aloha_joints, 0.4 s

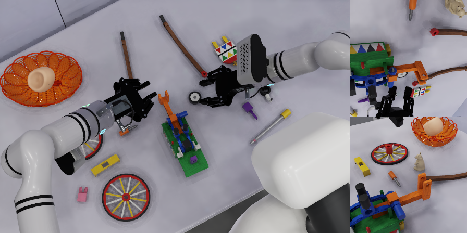R joints 17 99 -123 -77 -102 -34 128, 371 -80 44, 39 61 -69, 84 -55 -1, 38. L joints -31 -95 100 70 87 66 90, 397 50 167, 20 -78 -59, 96 3 28, 19. Camera 14 224 1205, 28 -17 -94, -53 -85 0
[-0.550, -1.652, 1.745, 1.230, 1.515, 1.157, 1.572, 0.30, 0.292, 1.734, -2.142, -1.343, -1.772, -0.591, 2.228, 0.60]

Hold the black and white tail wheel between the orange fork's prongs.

[-0.552, -1.652, 1.743, 1.228, 1.511, 1.160, 1.573, 0.30, 0.288, 1.731, -2.144, -1.341, -1.778, -0.598, 2.226, 0.62]
